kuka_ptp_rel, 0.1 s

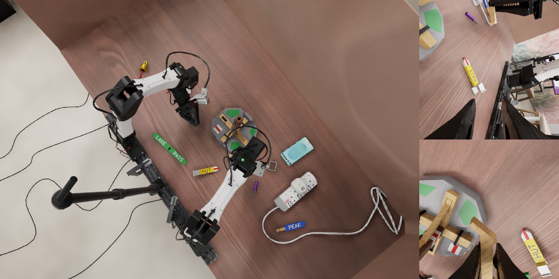R joints 20 102 88 -67 -4 74, 345 -119 149, 12 11 -99, -82 -54 -16, 10. L joints 1 106 70 -77 68 50, 282 105 168, -11 -93 -34, -47 -26 85, 25. Camera 181 -132 1406, 8 12 -99, 81 -58 0

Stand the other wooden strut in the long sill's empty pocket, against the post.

R: PTP_REL {A1 2.20, A2 -0.70, A3 -0.82, A4 1.39, A5 0.49, A6 -0.17}
R: GRIP(0.0)
L: PTP_REL {A1 -1.16, A2 0.58, A3 0.17, A4 0.46, A5 0.26, A6 -1.68}
L: GRIP(24.3)
